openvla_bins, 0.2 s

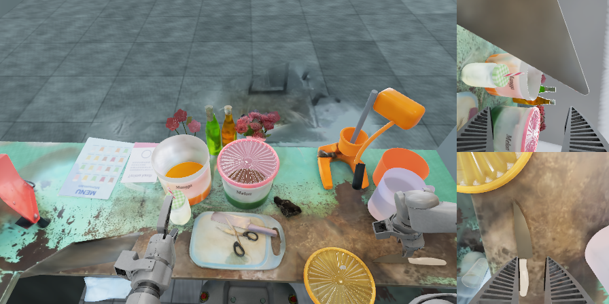R 604 332 975, 36 59 72, 4 -78 62, 41. L -167 188 837, 6 -51 86, -3 -86 -51, 119. Camera 1036, -3 -66 -75

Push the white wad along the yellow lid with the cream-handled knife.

164 139 121 121 138 120 91 128 128 128 128 128 128 253
